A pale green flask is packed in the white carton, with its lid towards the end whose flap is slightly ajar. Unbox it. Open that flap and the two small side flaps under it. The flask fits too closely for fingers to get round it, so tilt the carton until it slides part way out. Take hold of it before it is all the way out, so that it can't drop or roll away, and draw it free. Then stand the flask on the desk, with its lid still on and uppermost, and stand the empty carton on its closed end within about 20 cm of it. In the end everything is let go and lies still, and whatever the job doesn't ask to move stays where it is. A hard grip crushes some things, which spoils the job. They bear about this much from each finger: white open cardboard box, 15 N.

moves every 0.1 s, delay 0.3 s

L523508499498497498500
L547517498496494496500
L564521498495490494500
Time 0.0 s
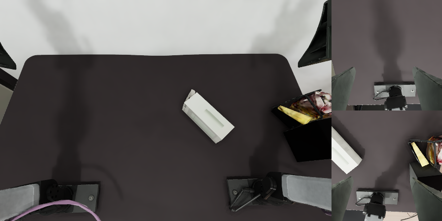C567 R585564310496591542600503504087 L414562306499589546600501501087

L566517496497485494500
L564515496498481494500
L563516496498480493500
L563517498498480493500
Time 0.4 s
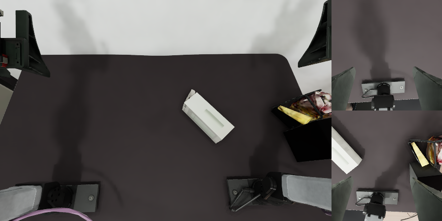C567 R585564310496591542600503504087 L430569306503592538600497500087

L564521500496480493500
L565524501495480493500
L566525501494480493500
L567524501495481493500
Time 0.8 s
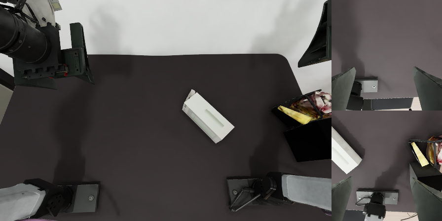C567 R585564310496591542600503504087 L453575304505594534599491511087

L568523502495482493500
L569520504496482492500
L571516505498482491500
L573514505498483491500
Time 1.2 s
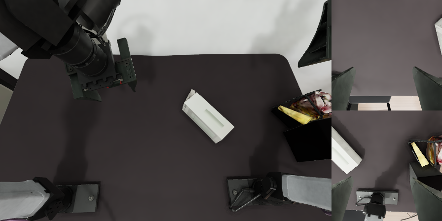C567 R585564310496591542600503504087 L475585302505597526596488525087

L574514504497484491500
L575515504497484490500
L576516502496484489500
L577516500495485489500
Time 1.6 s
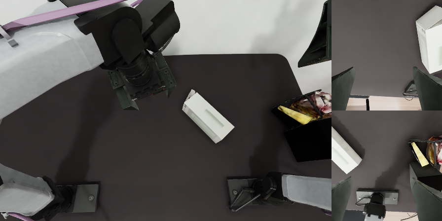C567 R585564310496591542600503504087 L497594302506598520591486539087

L578516499495486489500
L577517498494486489500
L575518496493486490500
L552510496495489492500
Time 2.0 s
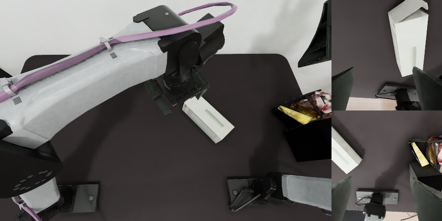C567 R585564310496591542600503504087 L520602304511598517584482551087

L529503497497493494500
L512493499499496495500
L508489501501498495500
L506492500500499497500
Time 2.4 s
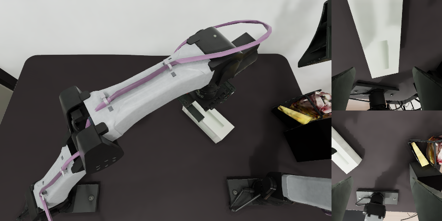C567 R585564310496591542600503504087 L539610303514598513577481561087

L506493500500500497500
L505494500
L503500499
L502502499
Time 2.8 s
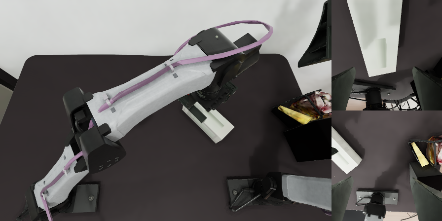C567 R585564310496591542600503504087 L540608303516598513574479563087

L502502500
L502502500
L501502500
hold
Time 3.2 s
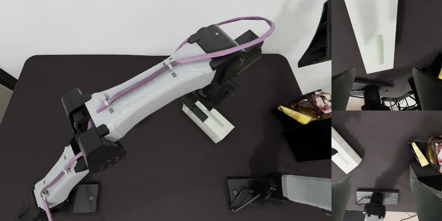C567 R585564310496591542600503504087 L541607303517598513574478563087

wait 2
L502509498499500502500
L504519496498500503500
L503529496497500505500
L501534496496499505500
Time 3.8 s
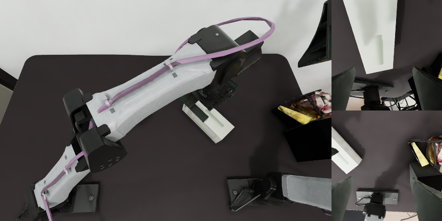C567 R585564310496591542600503504087 L541607303518598513574478563087

L499524498497499504500
L496524497496499505500
L496525497496500505500
L496526497496500505500
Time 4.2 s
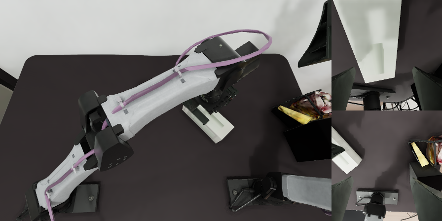C567 R585564310496591542600503504087 L543615303515598511575481564087

L496519497497500504500
L496515498497499503500
L496514498498499503500
L496516498497499503500
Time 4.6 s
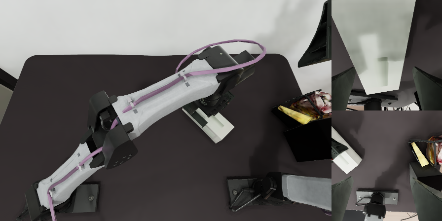C567 R585564310496591542600503504087 L543622303511599508575486564087

L495518498497500504500
L495518498497500504500
L495517499497499504500
L496513499498499503500
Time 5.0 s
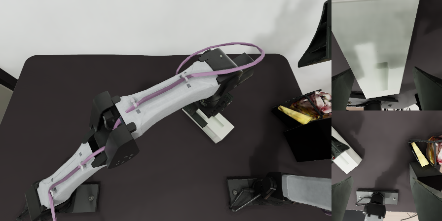C567 R585564310496591542600503504087 L543624303511599508575487564087

L497507500
L497503500
L497502500499500501495
L497502500499500501495
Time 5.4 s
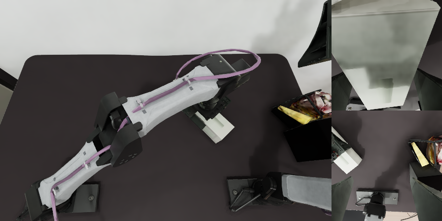C567 R585564310496591542600503504087 L543629302508600505576490565087

L497501500499499501492
L497502500499499501492
L497502500499499501492
L497502500500500501492
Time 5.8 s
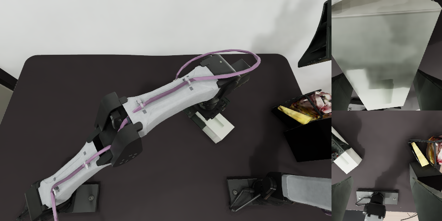C567 R585564310496591542600503504087 L543629302508600505576491565082

L497502500500500501492
L497502501500500501492
L498501500500500501492
L498501500500500501495
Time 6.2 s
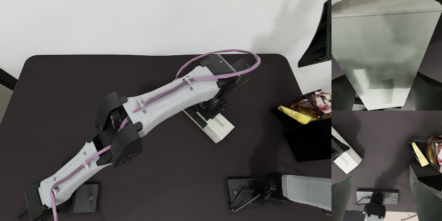C567 R585564310496591542600503504087 L543629302508600505576491565071

L498501500500500501495
L498501500499500500506
hold
L499501498
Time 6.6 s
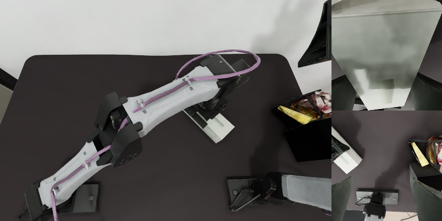C567 R585564310496591542600503504087 L543629302508600505576491565070

hold
hold
hold
hold
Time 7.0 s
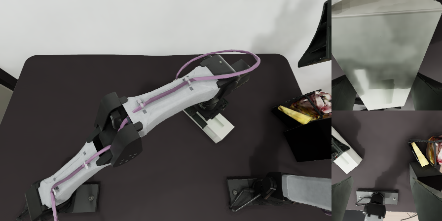C567 R585564310496591542600503504087 L543629302508600505576491565070

L496501497498500503500
L493501494497500504500
L496501496498500503500
L500501499499500501500
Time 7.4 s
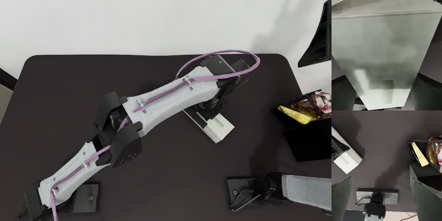C567 R585564310496591542600503504087 L542629302508600505576491565070

L498501497498500503500
L499501498498500502506
L500501498498500501500
L498501497497500502500
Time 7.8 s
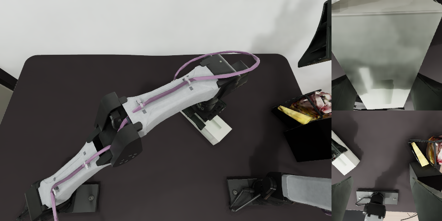C567 R585564310496591542600503504087 L540629300503600501576497565069

L498501496497500502500
L502501499499500500514
L503501500
L504500501500500499496
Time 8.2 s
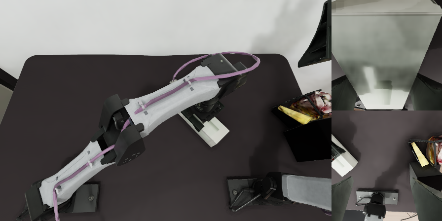C567 R585564310496591542600503504087 L538629298499600498576502565068

L507498503501500497491
L507495504502500497495
L505495503
L504496502
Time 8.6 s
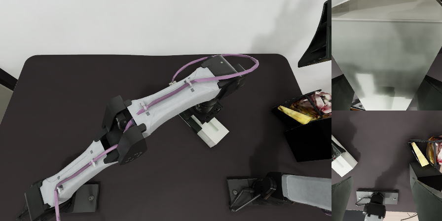C567 R585564310496591542600503504087 L537631297496600496576506565074

L503498502
L502498502501500499495
L501499501500500499495
L500500501500500500491
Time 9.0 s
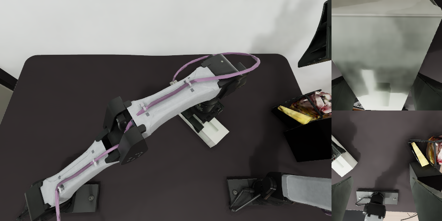C567 R585564310496591542600503504087 L538630298498600497576504565071

L500500500500500500491
L501500500500500500495
L500500500500500500495
L500500501500500500495
